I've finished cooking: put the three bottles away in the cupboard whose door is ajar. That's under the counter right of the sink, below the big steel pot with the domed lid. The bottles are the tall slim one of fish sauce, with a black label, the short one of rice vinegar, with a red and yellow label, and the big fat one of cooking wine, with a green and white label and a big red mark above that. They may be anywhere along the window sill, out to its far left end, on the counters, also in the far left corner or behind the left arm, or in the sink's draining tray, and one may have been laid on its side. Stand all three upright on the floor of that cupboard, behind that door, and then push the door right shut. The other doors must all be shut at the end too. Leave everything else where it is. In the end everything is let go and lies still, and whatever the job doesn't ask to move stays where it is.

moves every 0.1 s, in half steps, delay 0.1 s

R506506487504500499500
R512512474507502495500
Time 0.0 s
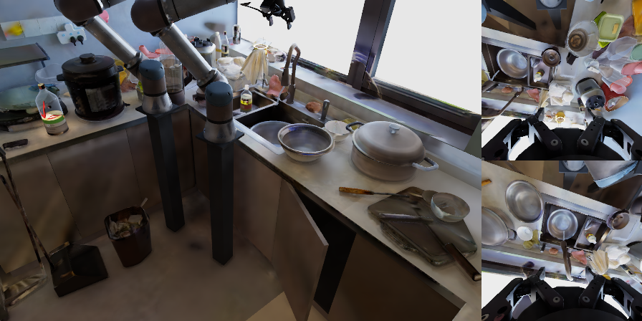C537 R546598631528588538419500559087 L440597711531587538422500562088

R524526446514504491500
R535538423518506487500
R550552389527508481500
R561564363534508476500
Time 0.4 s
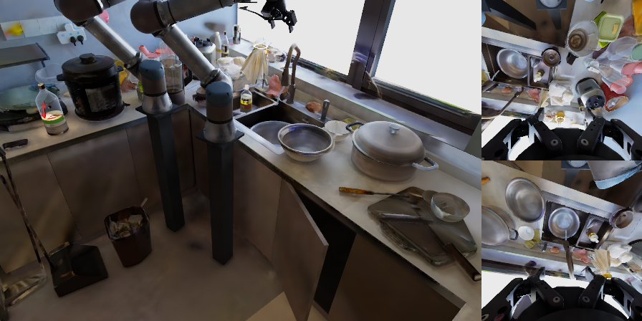C537 R550603622532584544420499560087 L440597711531587538422500562088

R570574343541510472495
R577580327544512470495
R578584318542510469494
R577586310542510469490
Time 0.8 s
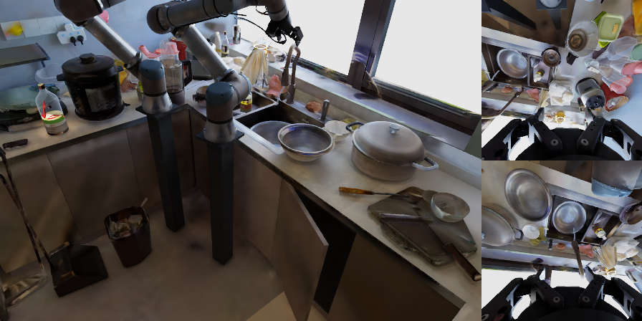C537 R557611605540574554421497562083 L440597711531587538422500562088

R569590305537506473500
R561594301532502477500
R550598301525498482500
R542602302522494485500
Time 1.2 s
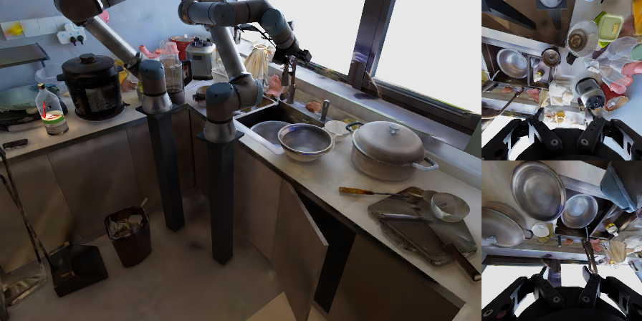C537 R566622582548561563422496563077 L440597711531587538422500562088

R534606303517492489500
R528610303512488493500
R523614303509486495500
R519616304506484498500
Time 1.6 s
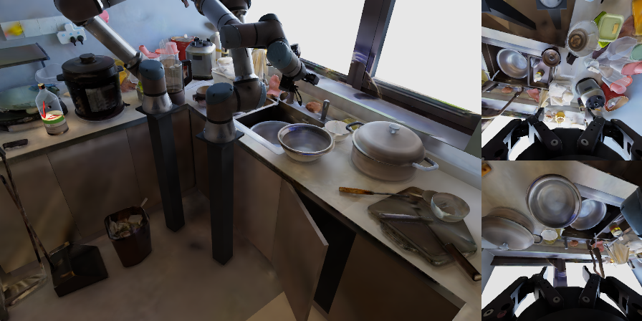C537 R570635558548554569420495559077 L440597711531587538422500562088

R517618303504482499500
R513620304500480500500
R511620303498478501500
R509622304497478503500
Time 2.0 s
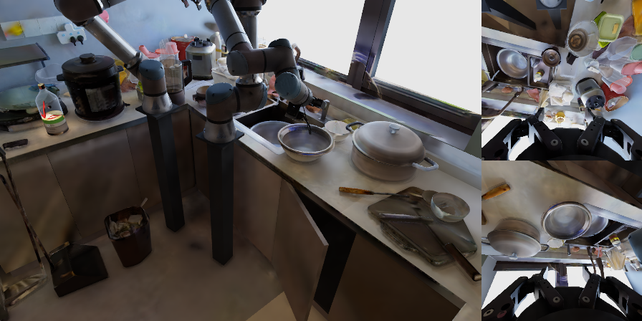C537 R572650532541553574415494552077 L440597711531587538422500562088

R509622304495476504495
R509624304495476504495
R507626305495476504493
R508628307494476502490
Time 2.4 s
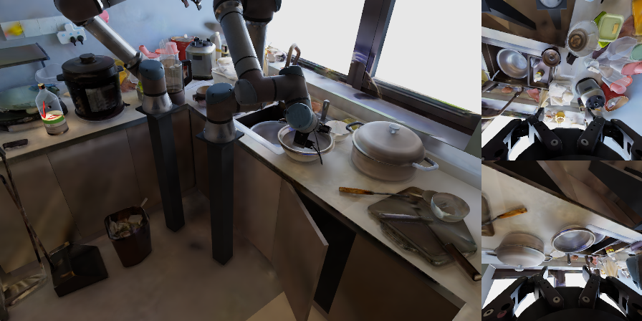C537 R573662511534555576411494545073 L440597711531587538422500562088

R508630307493476503500
R508632308493478503500
R509634310493478503500
R510636312492480501500
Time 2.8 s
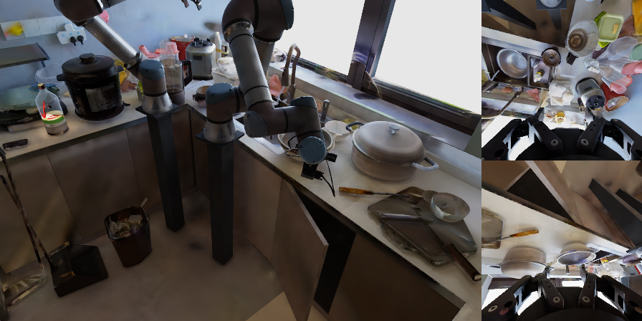C537 R574678488526558577407494536067 L440597711531587538422500562088

R511640316492480501500
R514644319493480498500
R517650325493482498500
R517654331492484497500
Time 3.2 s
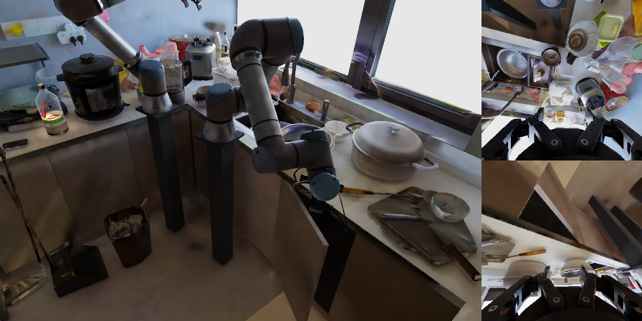C537 R576694466520560577404495528067 L440597711531587538422500562088

R518658341492486495500
R519658349492488495500
R518646367492490495495
R517632382493490494495
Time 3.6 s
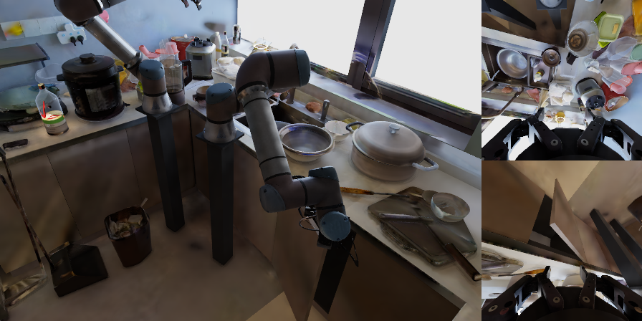C537 R579714445516563576403498523067 L440597711531587538422500562088

R514604409494492496494
R510580430497494497490
R506554455
R503532473
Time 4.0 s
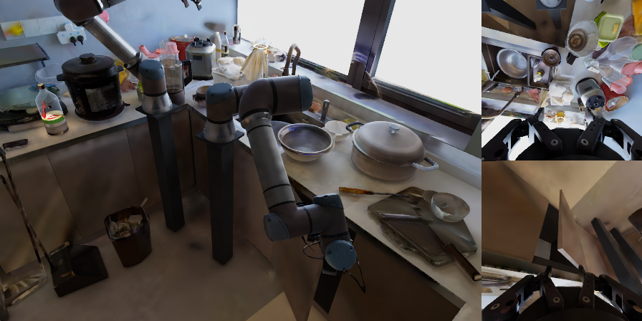C537 R580724436515564575402500520062 L440597711531587538422500562088

R501518487
R500510494
R500506496500500500505
R499504498500500500505
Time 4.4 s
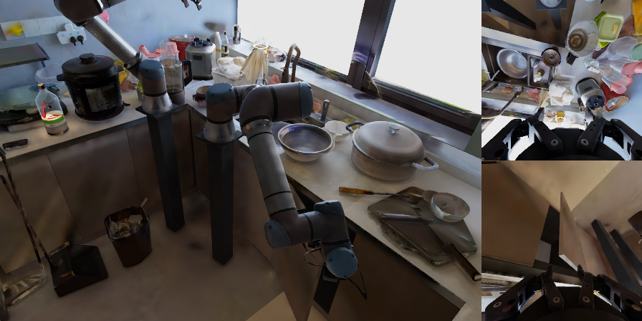C537 R580726435515564575402500520057 L440597711531587538422500562088

R499502498500500500505
R500500500500500500505
hold
hold
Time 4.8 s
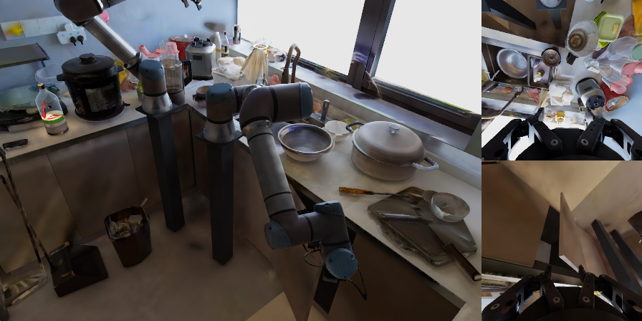C537 R580727434515564575402500520062 L440597711531587538422500562088

hold
R500514504
R501528508502500499500
R500562517506500498500
R500590523510500498500
R504610539512502498500
R507620551512502498500
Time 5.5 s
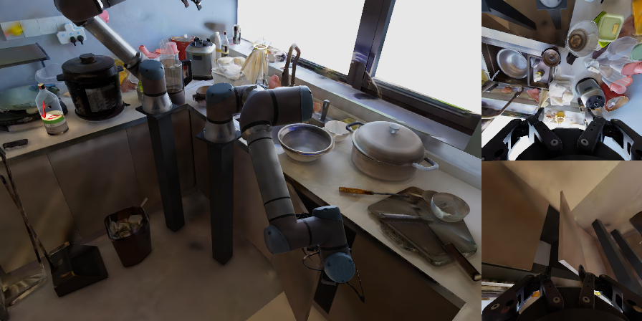C537 R580736437516561577402500520062 L440597711531587538422500562088

R511608562508502499500
R513596572506500498500
R498576567
R483560558
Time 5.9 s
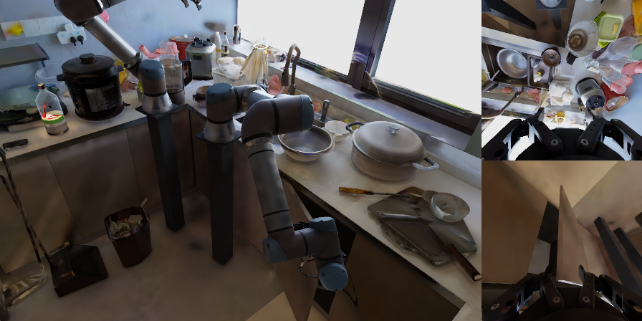C537 R581747444516559579402500520062 L440597711531587538422500562088

R457540533500504500500
R437524513
R410508494498512501500
R392502486496516501500
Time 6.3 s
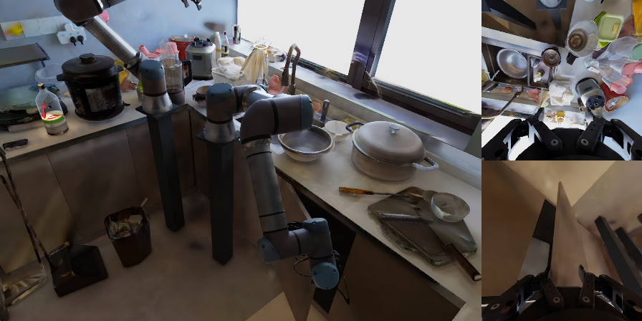C537 R574752447518559579403500522062 L440597711531587538422500562088

R362496482494522502500
R337494483493526503500
R315492491493530503500
R297492500491534504500
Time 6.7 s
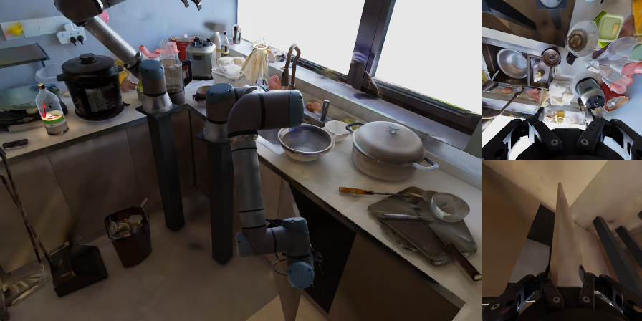C537 R559752445524561576405500530062 L440597711531587538422500562088

R290490516491536504500
R284490529491538504500
R286490545491538504500
R287490560491538504500
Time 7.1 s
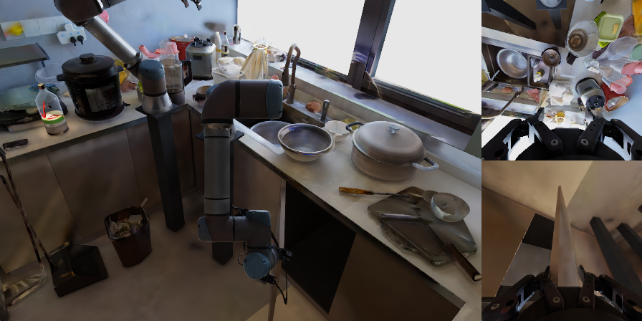C537 R534751447534564569410500545062 L440597711531587538422500562088

R294490577491538505500
R297490590491538505500
R310490602491536505500
R320490612491536505500
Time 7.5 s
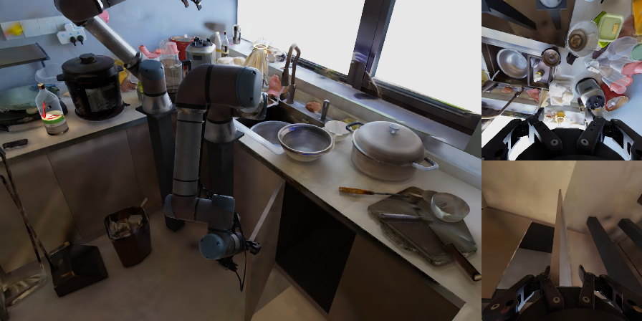C537 R506750458544567559420500560062 L440597711531587538422500562088

R346492608493532505500
R368492604493528505500
R400494585495522504500
R425494567497518503500
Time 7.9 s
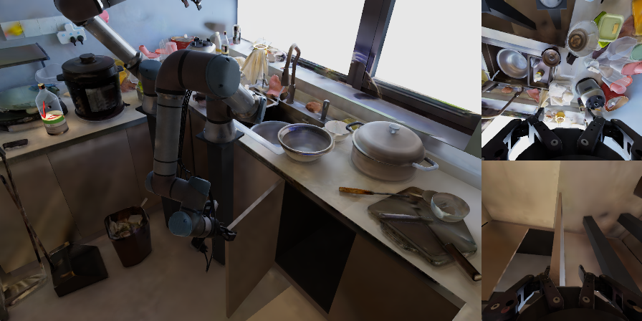C537 R490749469549569553427500568062 L440597711531587538422500562088

R453496546497512503500
R472496528499506503500
R486498514
R492498507
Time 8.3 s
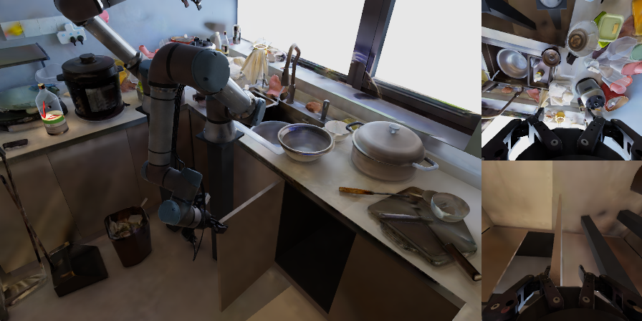C537 R485749474551570550430500571062 L440597711531587538422500562088

R496498501
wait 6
R500486500
R500470500
R501438502
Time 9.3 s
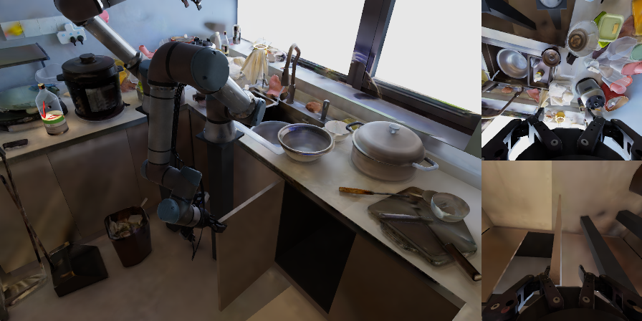C537 R484748474550571550430500571062 L440597711531587538422500562088

R503408503
R520376518497500503500
R538352533496498506500
R570346559492496512500
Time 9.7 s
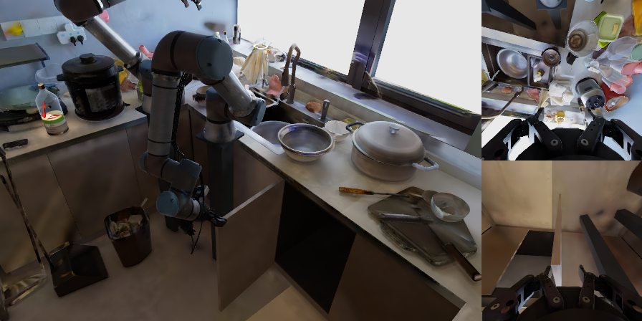C537 R485736475550571549430500571062 L440597711531587538422500562088

R595348580489494517500
R616354597486492520500
R627360608485492523500
R633364614483490524500
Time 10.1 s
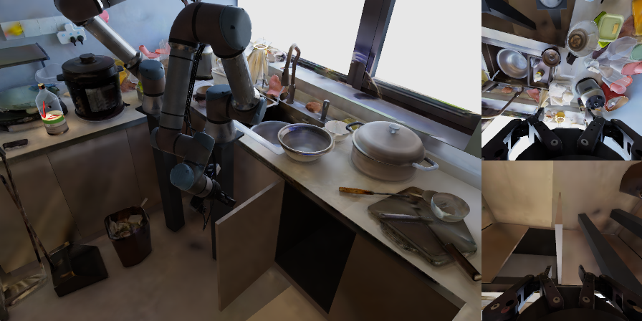C537 R496717484543577547428498569062 L440597711531587538422500562088

R634366616483490524500
R636368620481490524500
R634370622481490524500
R630370628481492524500
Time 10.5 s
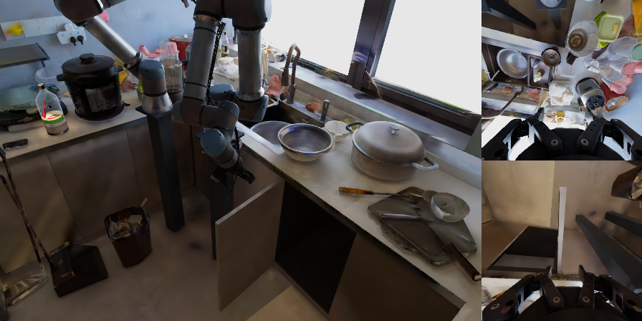C537 R513701497533584543425496567062 L440597711531587538422500562088

R625372632481492524500
R616376642481492522500
R609378651480492520500
R597384664479492519500
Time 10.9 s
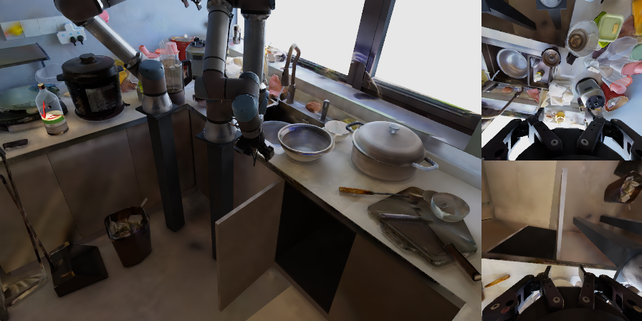C537 R528685513523590537424493564062 L440597711531587538422500562088

R586388675479494517500
R569398686478494515500
R555406695477494513500
R537418702476496511500
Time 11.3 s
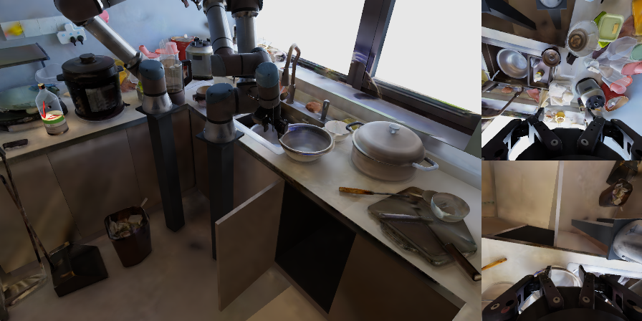C537 R539671537514595527422494562062 L440597711531587538422500562088

R522428710478496509500
R502440713476496505500
R487450717477498502500
R472462718478498500500
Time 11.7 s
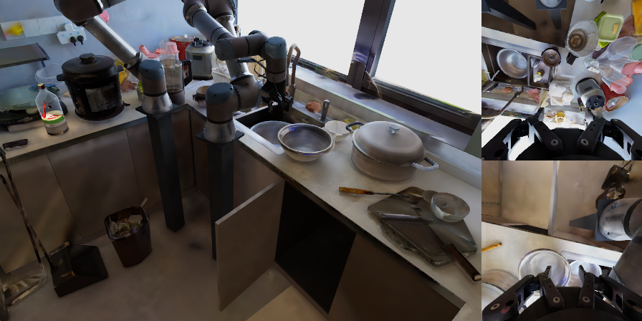C537 R541663559511598519421497562062 L440597711531587538422500562088

R462470720480498497500
R453480719483498496500
R450486718485496493500
R447494719490496491500
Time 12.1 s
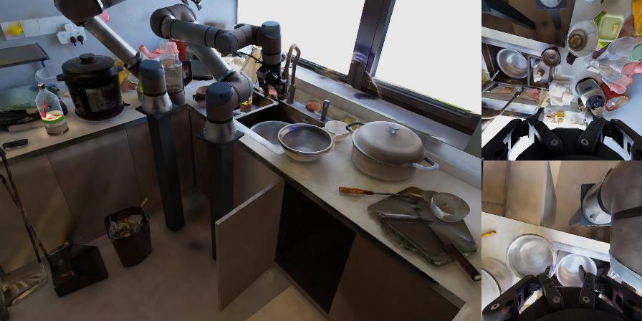C537 R537660585512599511421503561062 L440597711531587538422500562088

R445502720496496491500
R443510721502494489500
R441516722506494489500
R439526722512492487500
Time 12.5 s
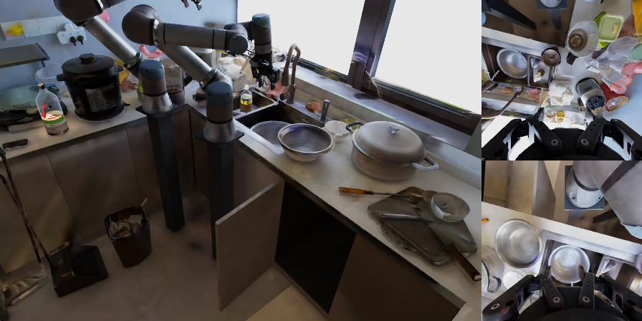C537 R531660614517598510419508559062 L440597711531587538422500562088

R439532722518492487500
R439542720527490486500
R436550719530488484500
R435558716537486484500
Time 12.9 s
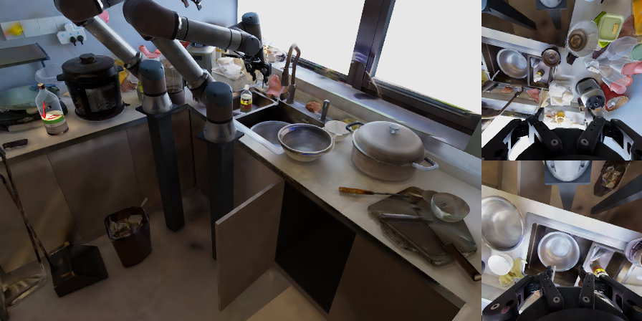C537 R525664637522596518418508557062 L440597711531587538422500562088

R434564714542486482500
R433568712547486482500
R432572710549484481500
R434572703550484481500
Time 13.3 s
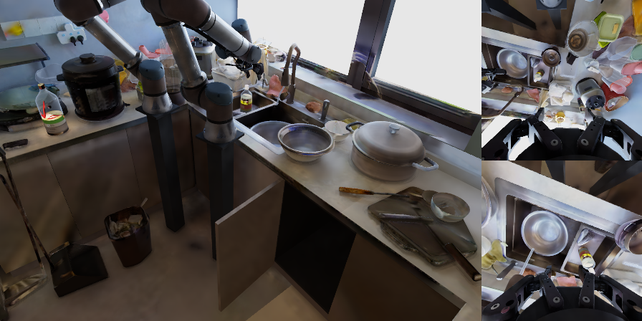C537 R518671663527589536415505553062 L440597711531587538422500562088

R434572697549484481500
R440566673545486483500
R445558654539488485500
R458546621532490488500
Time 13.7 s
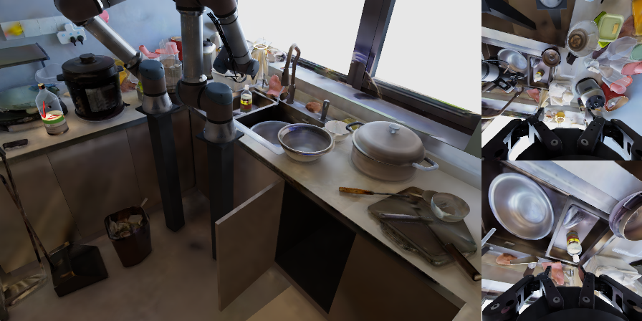C537 R511679686531578554412502548062 L440597711531587538422500562088

R467536594524492491500
R478524560516494496500
R486516537510496498500
R493508520
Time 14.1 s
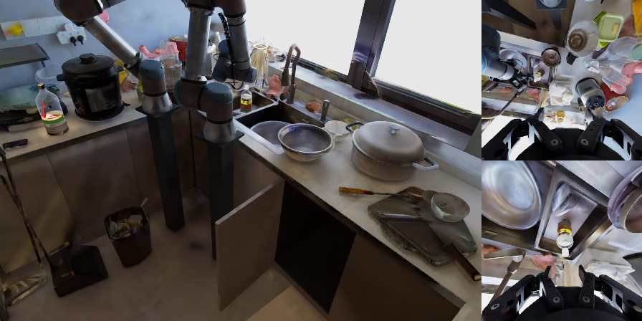C537 R508683697532572562411500545062 L440597711531587538422500562088

R495506510
R498504505
hold
hold
